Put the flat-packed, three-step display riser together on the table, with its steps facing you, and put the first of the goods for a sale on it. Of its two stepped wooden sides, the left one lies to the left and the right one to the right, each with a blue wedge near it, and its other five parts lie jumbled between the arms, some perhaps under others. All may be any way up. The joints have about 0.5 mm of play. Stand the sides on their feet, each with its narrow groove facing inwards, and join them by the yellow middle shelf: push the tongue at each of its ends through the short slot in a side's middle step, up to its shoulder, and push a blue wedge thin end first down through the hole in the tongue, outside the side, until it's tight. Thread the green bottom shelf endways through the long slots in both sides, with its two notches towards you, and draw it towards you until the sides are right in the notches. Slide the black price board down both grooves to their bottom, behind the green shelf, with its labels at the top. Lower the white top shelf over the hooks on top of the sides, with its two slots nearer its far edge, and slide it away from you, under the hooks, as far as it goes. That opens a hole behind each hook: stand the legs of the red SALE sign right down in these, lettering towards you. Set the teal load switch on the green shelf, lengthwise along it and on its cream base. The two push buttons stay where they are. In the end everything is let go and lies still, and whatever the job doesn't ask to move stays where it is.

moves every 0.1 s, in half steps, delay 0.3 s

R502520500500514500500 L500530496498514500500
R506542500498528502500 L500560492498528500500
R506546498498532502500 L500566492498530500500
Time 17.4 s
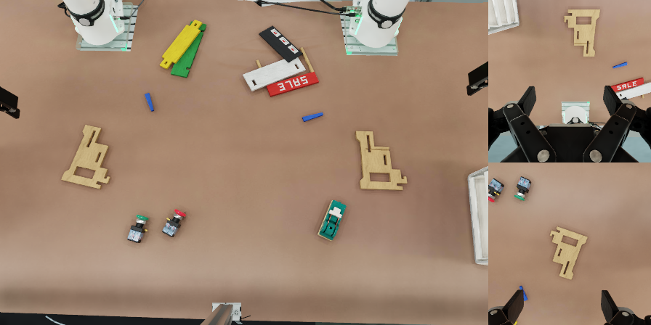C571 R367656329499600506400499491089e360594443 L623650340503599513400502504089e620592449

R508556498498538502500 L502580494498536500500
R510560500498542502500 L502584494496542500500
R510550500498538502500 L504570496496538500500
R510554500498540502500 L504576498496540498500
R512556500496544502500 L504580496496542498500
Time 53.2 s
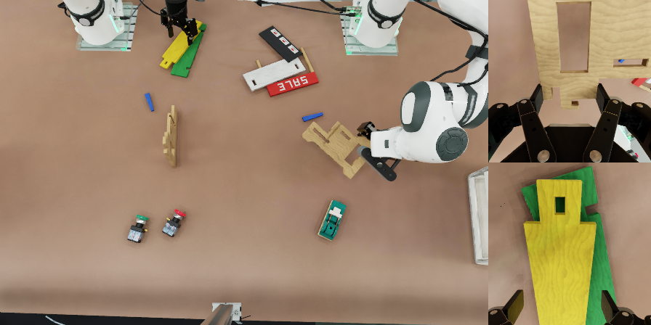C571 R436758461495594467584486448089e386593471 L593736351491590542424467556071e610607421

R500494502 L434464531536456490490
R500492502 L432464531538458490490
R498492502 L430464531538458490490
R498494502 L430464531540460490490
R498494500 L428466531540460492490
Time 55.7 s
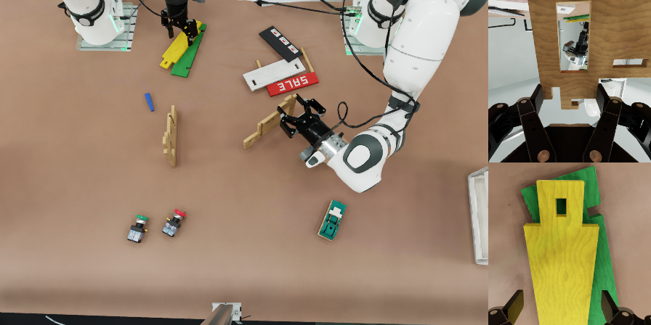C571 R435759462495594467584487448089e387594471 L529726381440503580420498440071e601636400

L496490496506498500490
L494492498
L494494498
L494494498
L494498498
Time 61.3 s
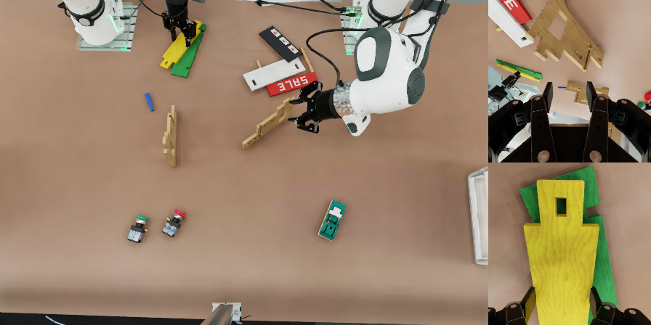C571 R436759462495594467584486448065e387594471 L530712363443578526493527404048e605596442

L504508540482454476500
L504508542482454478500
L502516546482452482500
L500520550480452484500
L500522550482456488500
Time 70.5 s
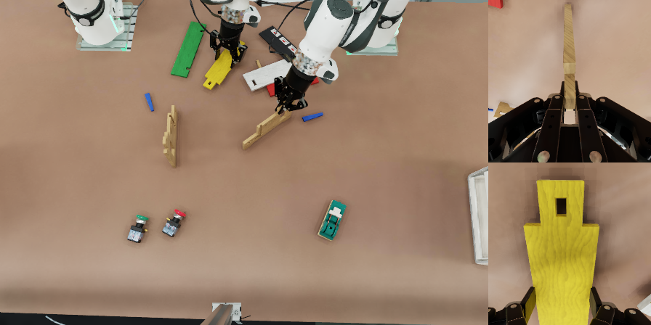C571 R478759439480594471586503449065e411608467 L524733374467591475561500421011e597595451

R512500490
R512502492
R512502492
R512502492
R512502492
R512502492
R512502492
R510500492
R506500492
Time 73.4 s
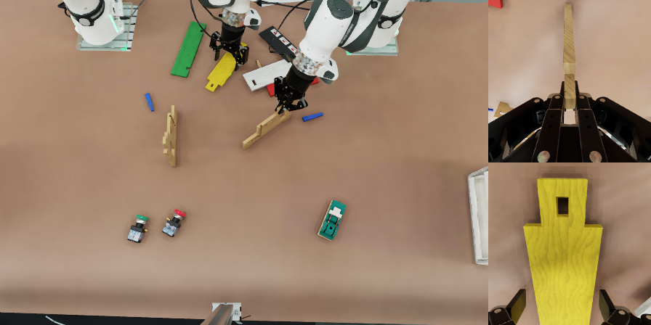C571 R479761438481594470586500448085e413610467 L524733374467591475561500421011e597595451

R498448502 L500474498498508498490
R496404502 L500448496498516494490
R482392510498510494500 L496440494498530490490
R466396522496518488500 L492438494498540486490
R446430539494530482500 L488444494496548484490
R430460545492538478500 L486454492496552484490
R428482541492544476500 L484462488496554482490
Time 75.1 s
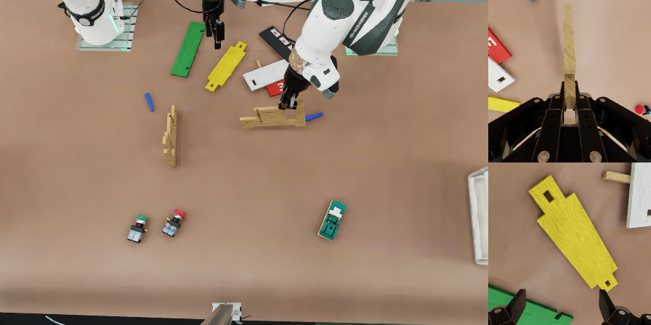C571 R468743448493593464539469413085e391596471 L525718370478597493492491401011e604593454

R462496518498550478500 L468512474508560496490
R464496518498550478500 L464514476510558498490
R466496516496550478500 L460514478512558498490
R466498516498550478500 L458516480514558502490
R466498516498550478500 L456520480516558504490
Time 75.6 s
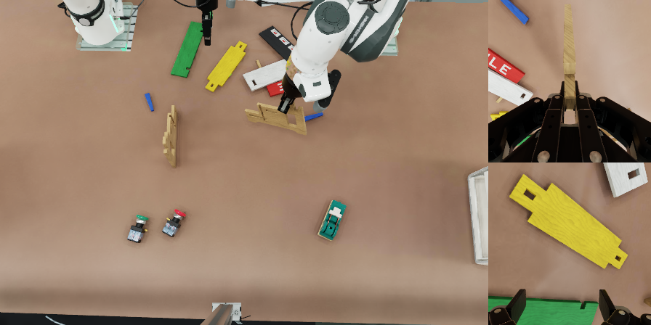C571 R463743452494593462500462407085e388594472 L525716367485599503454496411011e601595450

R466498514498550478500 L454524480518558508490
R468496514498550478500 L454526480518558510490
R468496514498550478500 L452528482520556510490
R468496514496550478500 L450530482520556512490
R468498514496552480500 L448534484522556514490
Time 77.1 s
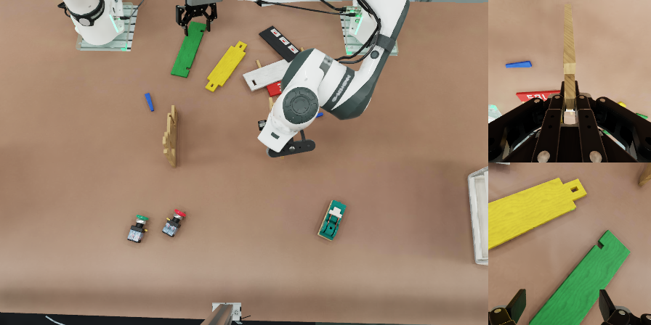C571 R453745460494592460412477459085e383592474 L523725358501593536401507486011e587613424

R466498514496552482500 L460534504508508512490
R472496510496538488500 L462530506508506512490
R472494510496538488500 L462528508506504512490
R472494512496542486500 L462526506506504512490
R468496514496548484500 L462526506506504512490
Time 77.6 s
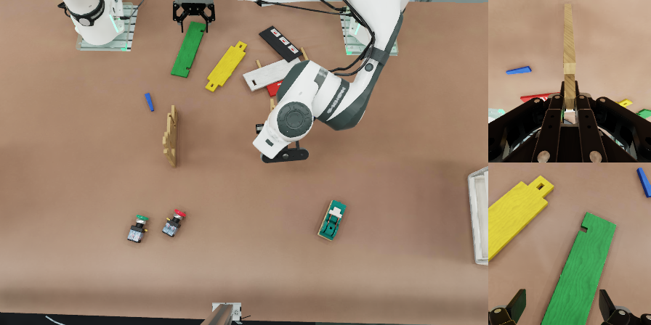C571 R450746462493591459401488491085e383592474 L522729357502592540400505493011e585617421

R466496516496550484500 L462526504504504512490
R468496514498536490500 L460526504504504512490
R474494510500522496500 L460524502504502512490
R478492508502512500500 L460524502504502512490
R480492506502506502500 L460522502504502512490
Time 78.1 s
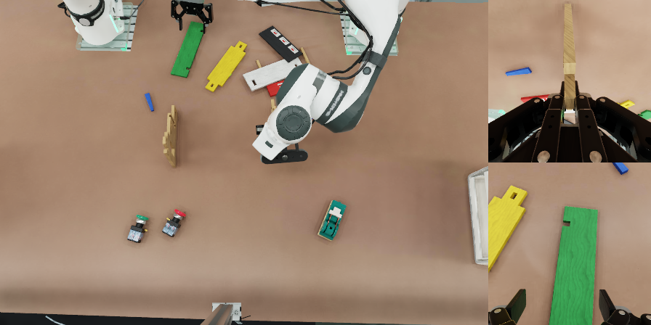C571 R448746464492590458402499518085e383592475 L522731358503591541400506494011e585618420

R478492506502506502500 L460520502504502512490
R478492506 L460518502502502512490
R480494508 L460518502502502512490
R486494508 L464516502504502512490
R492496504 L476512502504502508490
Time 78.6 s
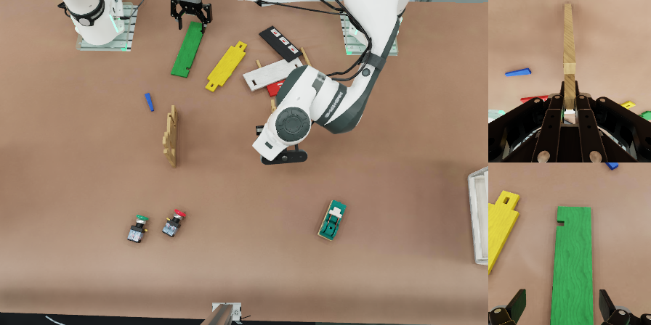C571 R447746464491590458403501524085e382592475 L522732358503591541400506494011e584619419

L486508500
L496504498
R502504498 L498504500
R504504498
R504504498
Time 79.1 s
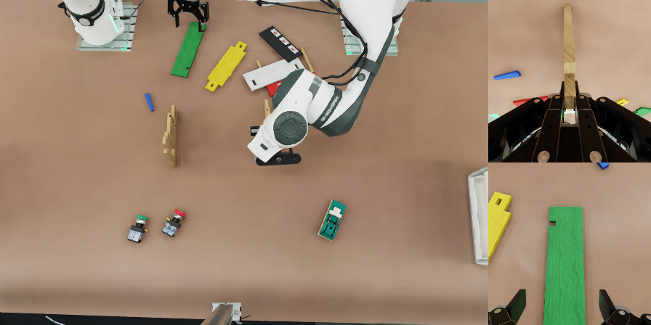C571 R445745465490591459403501526085e380591474 L517733358498591542400501495011e584621418

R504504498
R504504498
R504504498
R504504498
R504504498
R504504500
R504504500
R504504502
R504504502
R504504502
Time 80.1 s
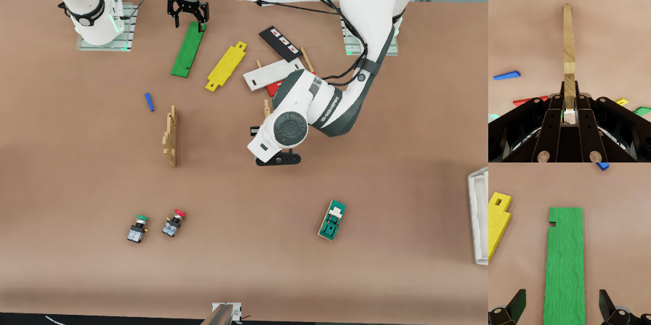C571 R445745465490591459403500526085e380591474 L517733358498591542400500495011e584621418

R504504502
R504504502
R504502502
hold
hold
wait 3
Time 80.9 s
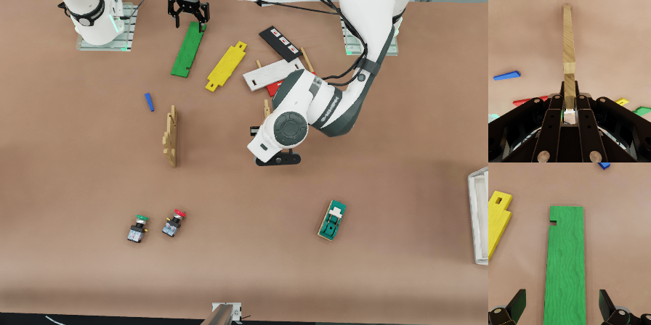C571 R445746465490591459403500525085e381592474 L517733358498590543400500495011e584621418

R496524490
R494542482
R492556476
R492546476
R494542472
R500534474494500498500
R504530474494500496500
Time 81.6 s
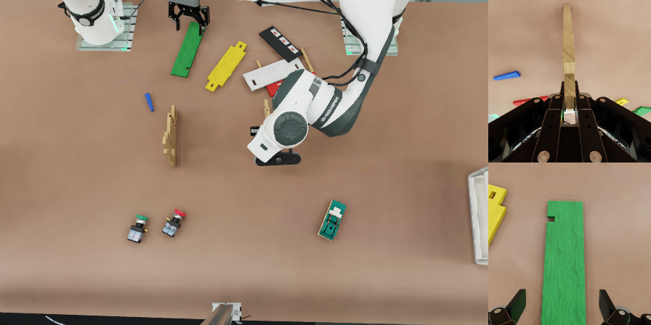C571 R444750465488591461403499526085e385593475 L517733358498590543400500495011e584621418

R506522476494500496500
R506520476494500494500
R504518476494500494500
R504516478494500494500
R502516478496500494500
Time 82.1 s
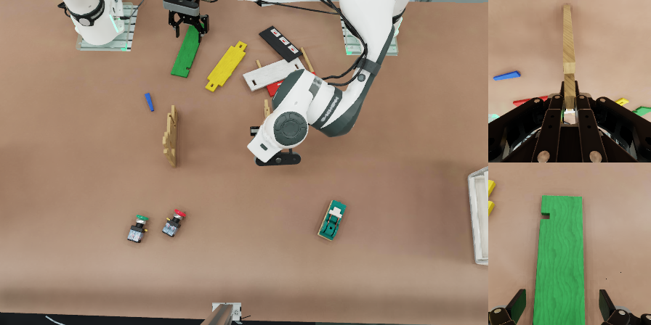C571 R443757463487591461403497526085e391595476 L517733358498590543400500495011e584621418

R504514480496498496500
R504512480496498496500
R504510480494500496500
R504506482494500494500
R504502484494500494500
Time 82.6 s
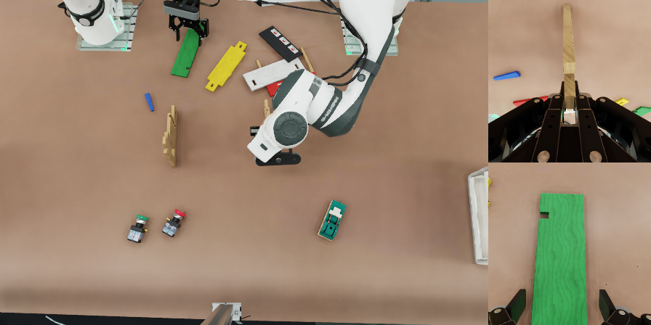C571 R443760461487591461403497526085e394597476 L517733358498590543400500495011e584621418

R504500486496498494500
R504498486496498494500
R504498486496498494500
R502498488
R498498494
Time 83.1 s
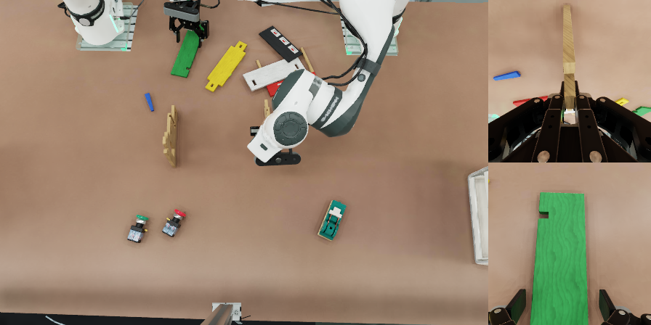C571 R443761461487591461403498526085e396598476 L517733358498590543400500495011e584621418

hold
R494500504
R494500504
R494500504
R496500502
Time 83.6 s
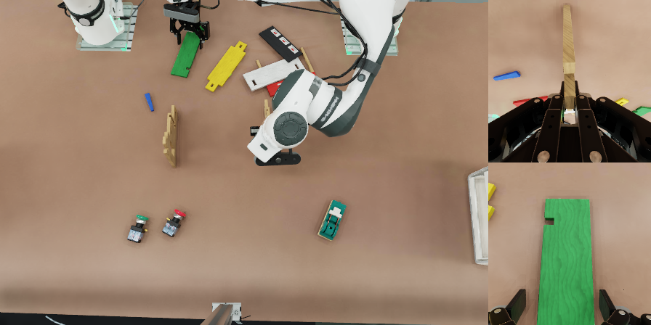C571 R444761458490591459403500525085e396598476 L517733358498590543400500495011e584621418

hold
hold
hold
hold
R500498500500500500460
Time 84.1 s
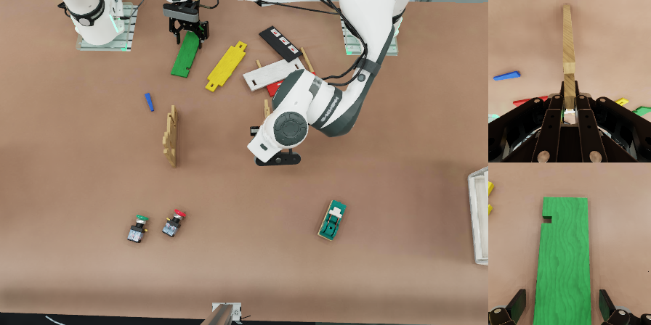C571 R443761459490591459403500525085e395598476 L517733358498590543400500495011e584621418

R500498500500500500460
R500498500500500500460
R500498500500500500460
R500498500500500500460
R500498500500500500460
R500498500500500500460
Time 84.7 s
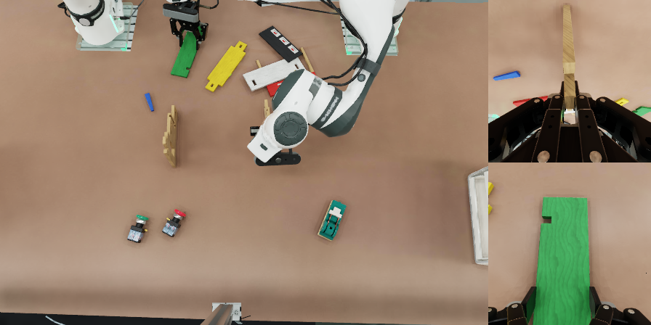C571 R443761459490591459403500525064e395598476 L517733358498590543400500495011e584621418

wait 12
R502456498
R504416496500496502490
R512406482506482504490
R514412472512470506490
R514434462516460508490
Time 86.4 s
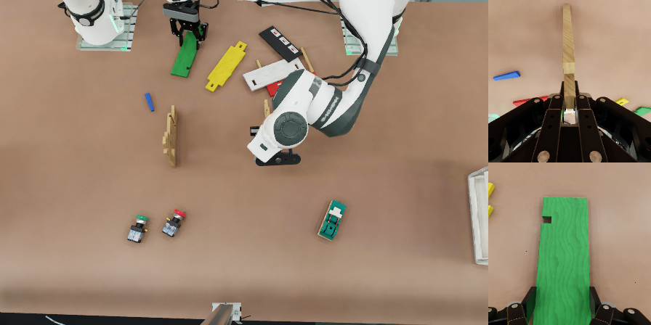C571 R443761459490591459403500525064e395597476 L517733358498590543400500495011e584621418

R512456448518454510490
R517470444518452512490
R525476444520450510490
R529478444518448508490
R533478444518448508490
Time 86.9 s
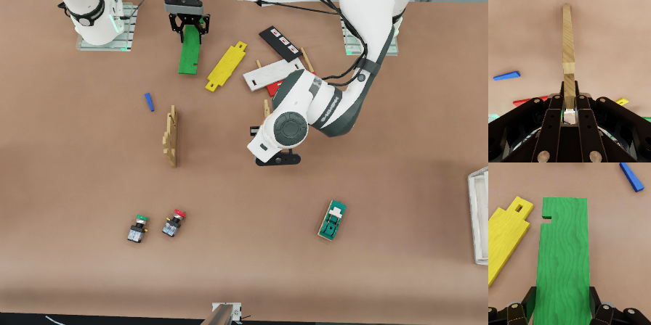C571 R448747453495592461400498507064e381592471 L517733358498590543400500495011e584621418

R533478442516448506490
R537476440514446502490
R541476436512446500490
R543476432510446500490
R545478428510446500490
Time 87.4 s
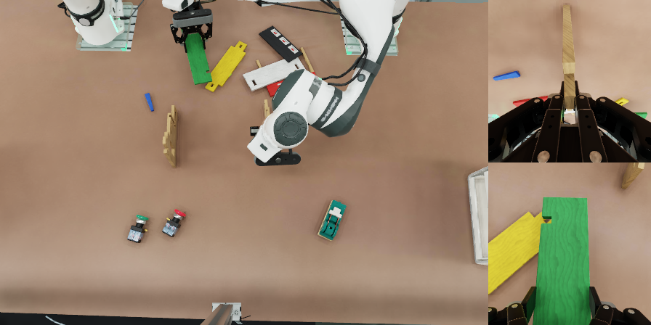C571 R453743441502595470405493470064e377591466 L517733358498590543400500495011e584621418

R547478424508446498490
R547484418506446496490
R547488414504446494490
R547496408502446494490
R547502408500448494490
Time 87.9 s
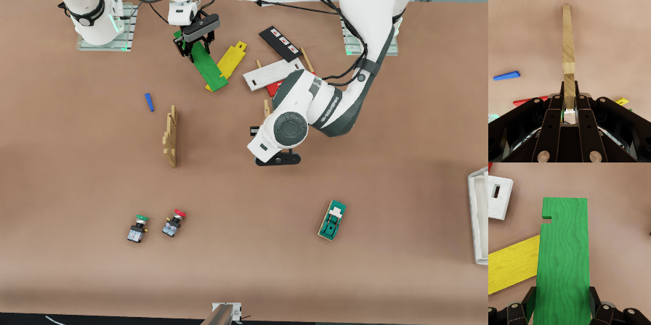C571 R459739430511597480421497439064e376591463 L517733358498590543400500495011e584621418

R541508426496462496490
R543514428496464496490
R537516444496474496490
R539518434496468494490
R535518442496474496490
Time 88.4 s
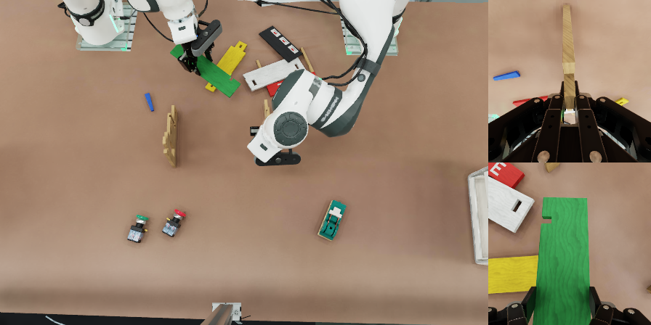C571 R463736417521597488443502418064e377591462 L517733358498590543400500495011e584621418

R537520428496468494490
R535520440496476494490
R539522428496468492490
R535522442498476494490
R539526428496472492490
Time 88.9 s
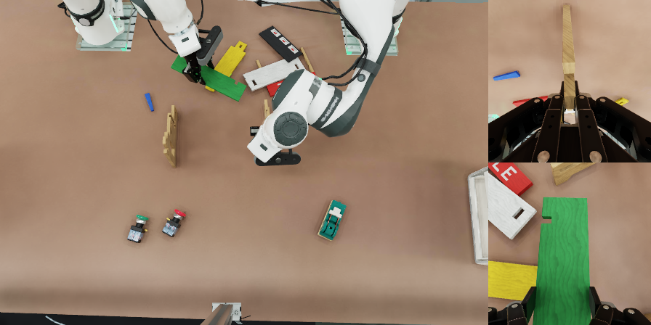C571 R466736410526596491457503410064e381593460 L517733358498590543400500495011e584621418

R541532418498468488490
R539532432500474490490
R539536424500472488490
R541540422500472488490
R539534442500478490490
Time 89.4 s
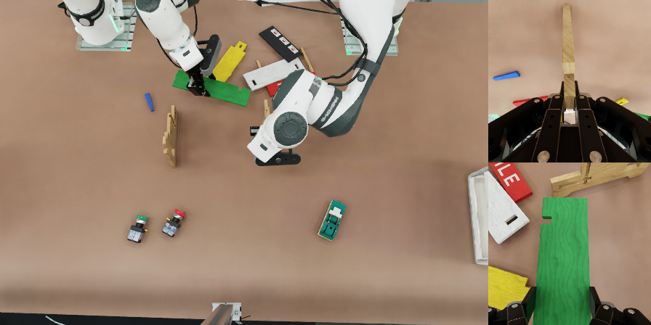C571 R469737398534594493477501403064e386595455 L517733358498590543400500495011e584621418

R539536446502482490490
R542538450502482488490
R538534466502486490490
R538542476504492492490
R536548486504496494490
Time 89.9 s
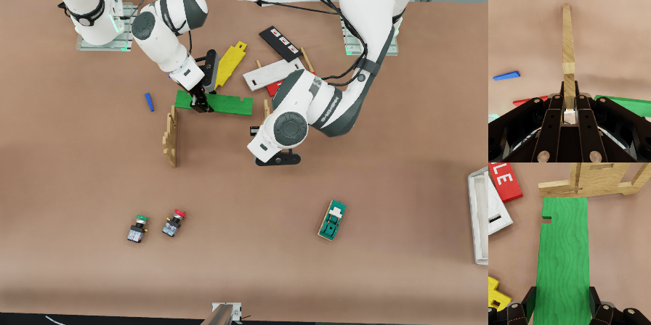C571 R471740386539592496491499400064e389599447 L517733358498590543400500495011e584621418

R536544494504498494490
R534544496504500494490
R532542492
R528538490
R526536488
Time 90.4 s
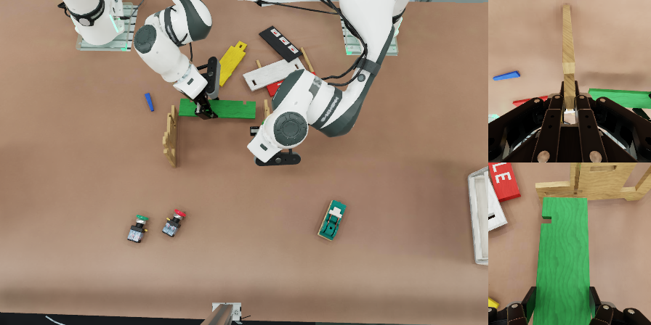C571 R474744383541591498497500400064e392603442 L517733358498590543400500495011e584621418

R526536488
R524536488
R524534488
R522532490
R522530490
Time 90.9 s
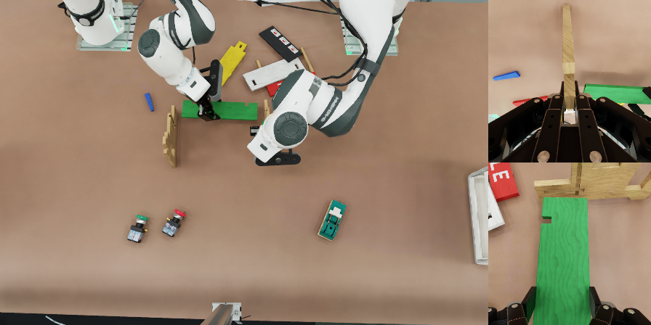C571 R475747383541591499497500400064e394604440 L517733358498590543400500495011e584621418

R522528490
R522526490
R520526490
R520524490
R518522490
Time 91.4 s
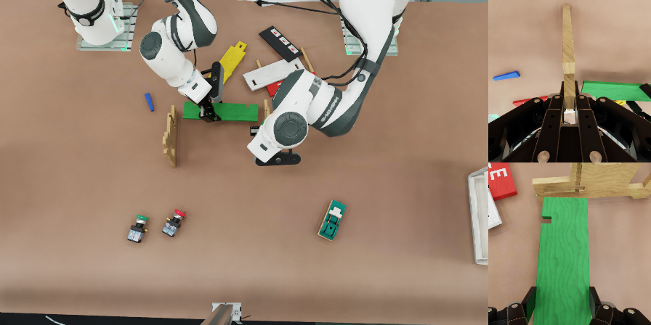C571 R476749383541591499497500400064e395606439 L517733358498590543400500495011e584621418

R518522490
R518522492
R516522492
R512518492
R508510496
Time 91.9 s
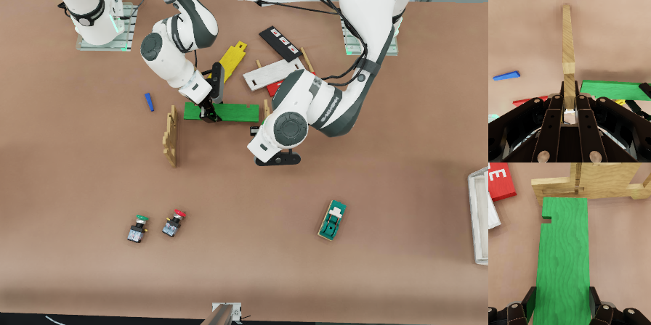C571 R477749383542591499496500400064e396607438 L517733358498590543400500495011e584621418

hold
R500494502
R498490504
R496492504
R496492504
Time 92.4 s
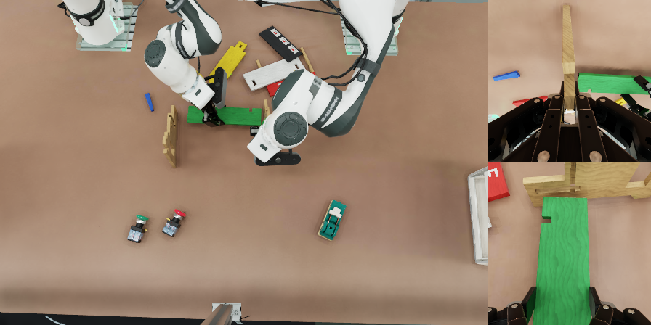C571 R479753382543590499496501400064e398609435 L517733358498590543400500495011e584621418

R496492504
R496492504
R496492504
R494494504
R494496504
R492498506
R492500506
R494500506
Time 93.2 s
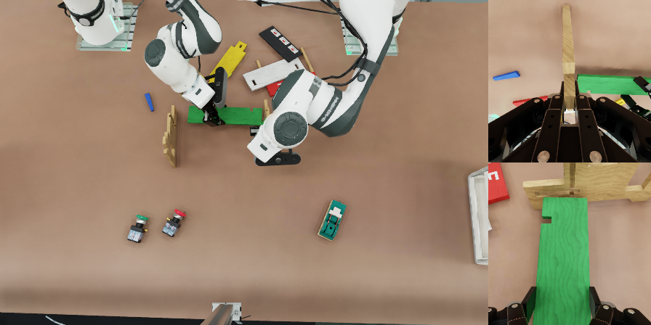C571 R480752381543590499496500400064e397609436 L517733358498590543400500495011e584621418

R496500504
hold
hold
hold
hold
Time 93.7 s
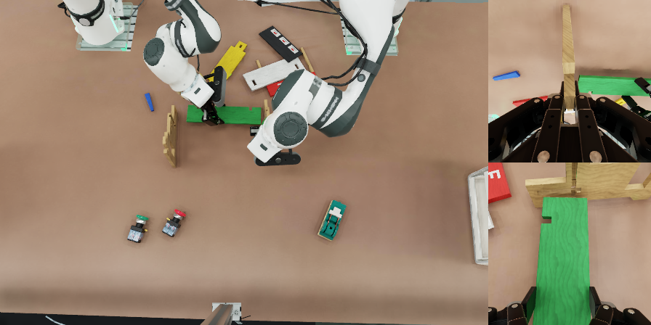C571 R479752382543590499496501400064e397609436 L517733358498590543400500495011e584621418

R506504502500498498490
R512506502498498496490
R512508502
R514508500498498496490
R512510494498498496490
R510512492
R510512488498500496490
R510512488
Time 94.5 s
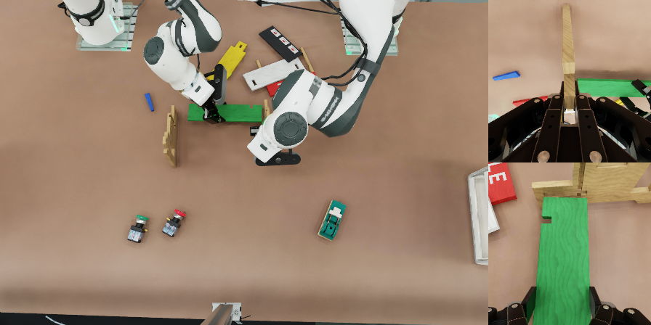C571 R480752384544590499497501400064e397608436 L517733358498590543400500495011e584621418

R508514488
R508514486
R508514486
R508514488
R510514490
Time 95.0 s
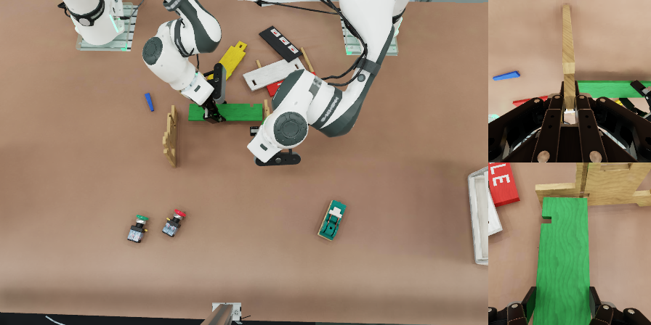C571 R480751384546589500498501400064e396609435 L517733358498590543400500495011e584621418

R510510492
R510506494
R506500496
R502496498
R500496500
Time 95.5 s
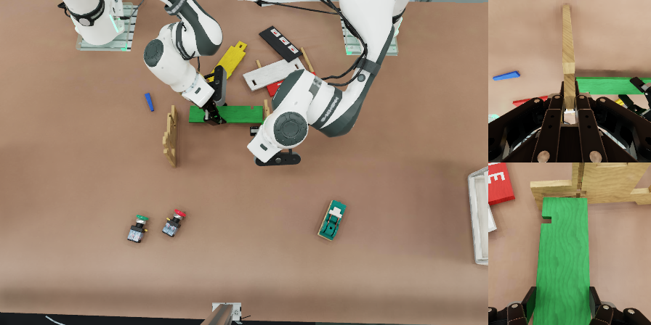C571 R480753383546589499498500400064e397610434 L517733358498590543400500495011e584621418

R498496502
R496496502
R496496502
R496496502
R496496502
R496496502
R496496502
R496496502
R496496502
R496496502
R496496502
R496496502
R496498504
R496498504
R496500504
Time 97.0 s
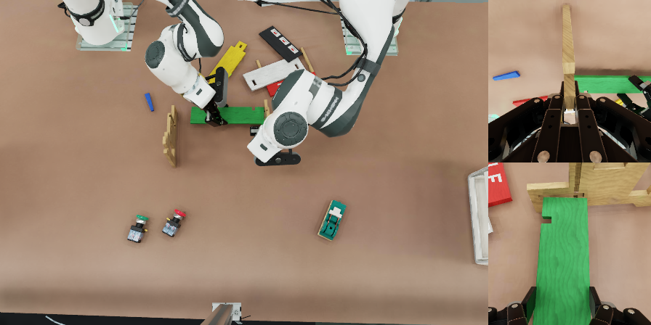C571 R481753382546589499497500400064e397611433 L517733358498590543400500495011e584621418

R496500504
hold
hold
hold
hold
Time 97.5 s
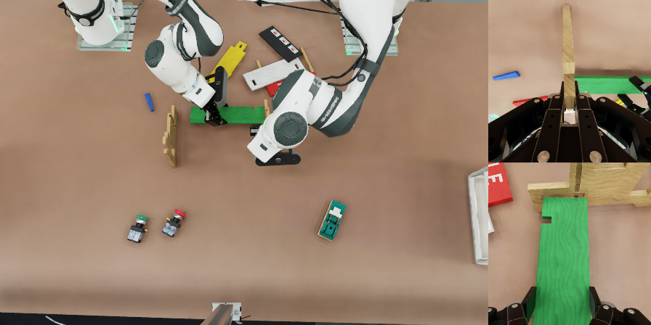C571 R481753382546589499498500400064e397610433 L517733358498590543400500495011e584621418

hold
L500504502
L496504502
L492504500
L490504500
L488504500
L486504500
L488504502
L490504502
L492504502
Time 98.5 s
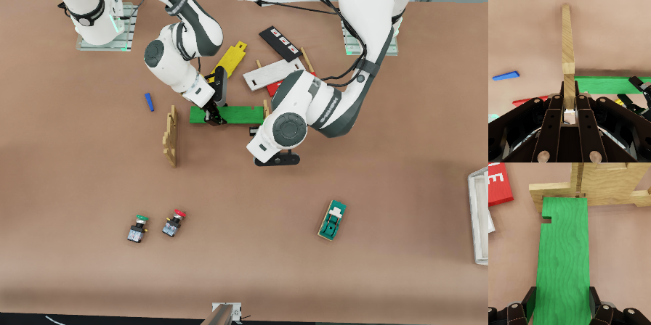C571 R481753383546589499498500400064e397610434 L516733358498590543400500496011e583622418

L494504502
L494504502
L494504502
L494504502
L494504502
R506500504 L494504502
R510500508 L494504502
R510500510 L494504502
R508500510 L494504502
R508500508500498498490 L494504502
R508500506 L494504502
R508500504500496498490 L494504502
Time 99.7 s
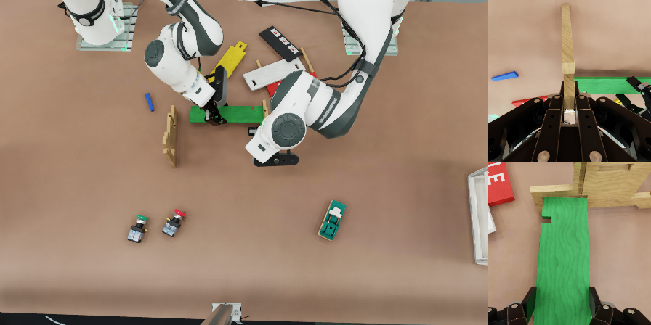C571 R481753383546589499498500400064e397610434 L516733358498590543400500496011e583622417

R510500502 L494504502
R510500500500494498490 L494504502
R512500500500492498490 L494504502
R512500500500492498490 L494504502
R512500500500492498490 L494504502
R512500500500494500490 L494504502
R512500500500494500490 L494504502
R512500502 L494504502
R512500502 L496504502
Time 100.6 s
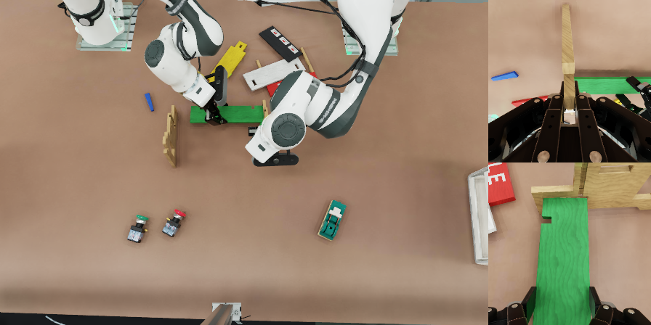C571 R481753383546589499499500400064e397610434 L516733358498590543400500496011e583622417

R510502502 L496504502
R508502504 L496504502
R506504504 L496504500
R504506504 L496504500
R502506506 L496504500
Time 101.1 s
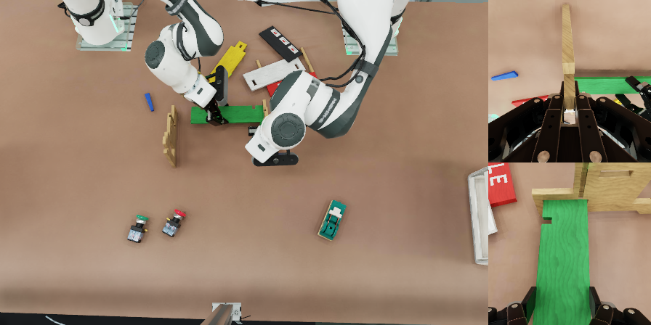C571 R482752383546589500501499400064e397610434 L516733358498590543400500496011e583622417

R502506506 L496504500
R504506506502500498490 L496504500
R506506508502500496490 L496504500
R506506504502498496490 L496504500
R506506502 L496504500
R506504500502496496490 L496504498
